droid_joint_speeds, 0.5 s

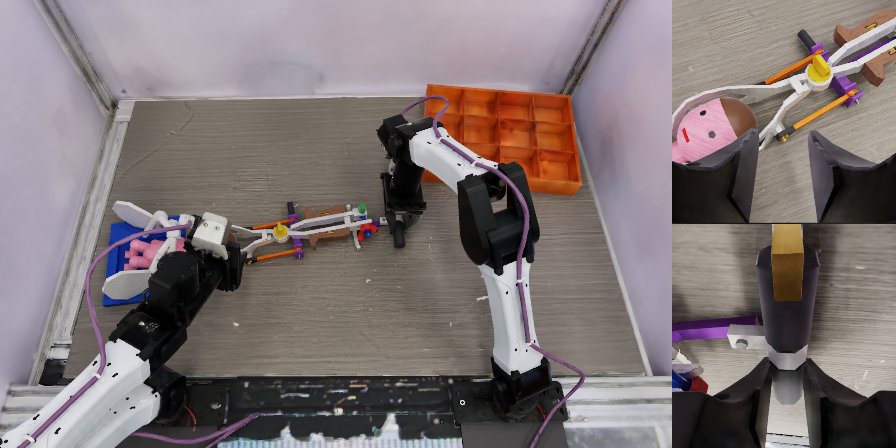R joints 22 130 103 -64 -5 21, 360 -131 23, -5 8 -100, 2 -100 -8, 24. L joints -28 39 15 4 -8 -2, 256 192 130, 89 -32 -34, -34 -94 0, 37. Camera -162 -9 962, 49 1 -87, -1 -100 -2

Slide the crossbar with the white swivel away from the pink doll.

[-0.16, -0.06, -0.09, 0.03, 0.00, -0.17, 1.00, 0.00, 0.00, 0.00, 0.00, 0.00, 0.00, 0.57]
